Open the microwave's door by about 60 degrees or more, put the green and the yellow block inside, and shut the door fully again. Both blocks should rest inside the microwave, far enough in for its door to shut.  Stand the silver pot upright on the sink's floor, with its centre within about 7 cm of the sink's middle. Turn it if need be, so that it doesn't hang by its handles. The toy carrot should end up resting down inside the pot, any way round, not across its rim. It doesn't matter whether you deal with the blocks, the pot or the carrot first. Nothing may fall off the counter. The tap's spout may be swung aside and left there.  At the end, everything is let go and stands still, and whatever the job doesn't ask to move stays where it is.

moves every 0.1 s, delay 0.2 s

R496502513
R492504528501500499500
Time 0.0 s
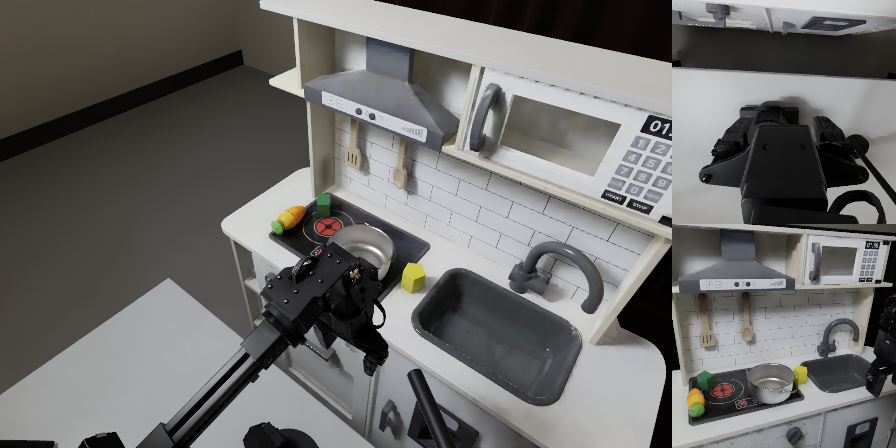C543 R502615315507600503419503558056

R485508545502496499500
R483510557502495499500
R479511563502495499500
R478511566502496499500
R477512566501495499500
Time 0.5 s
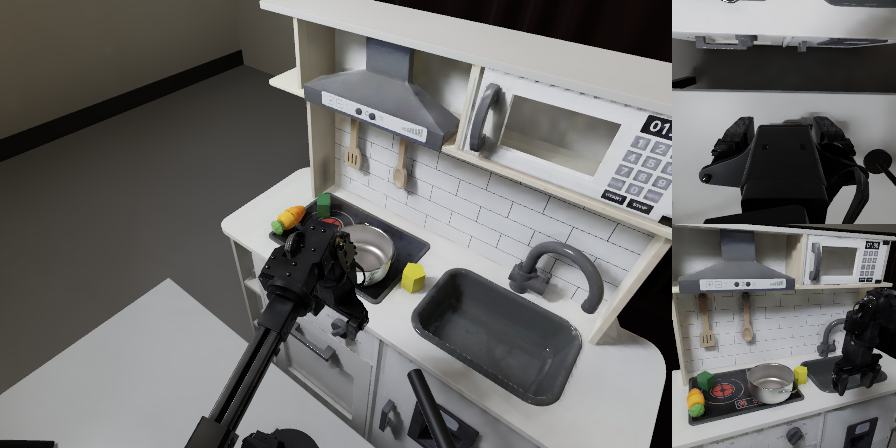C543 R496618335508599509421501561056

R477513565501497498500
R476514565502498498500
R476514565502497498500
R476515565502498498500
R476516565502499499500
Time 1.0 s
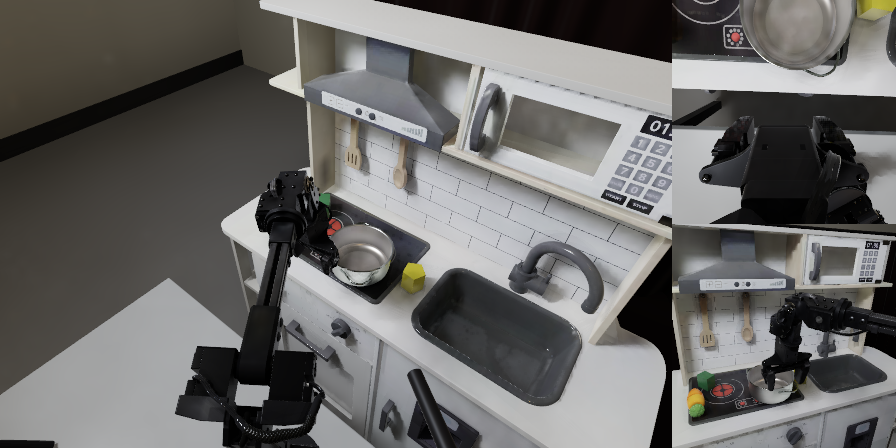C543 R487623369511598515420500560056

R476517564501498499500
R476517564501498498500
R477517555501499498500
R479517546
R483514533499499499500
